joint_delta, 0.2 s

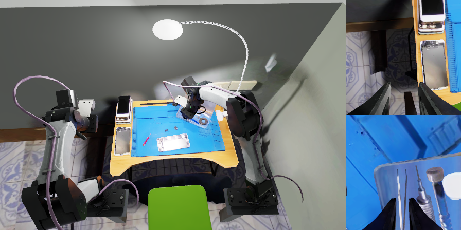R joints 29 130 99 -49 -9 -25, 397 -55 24, 6 22 -97, 83 -56 -7, 14. L joints 14 63 54 -56 8 12, 252 350 177, 45 -3 -89, -1 -100 2, 30. Camera -179 45 891, 56 -3 -83, -2 -100 3

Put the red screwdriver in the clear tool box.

R500459499502497501499 L500500500500500500501
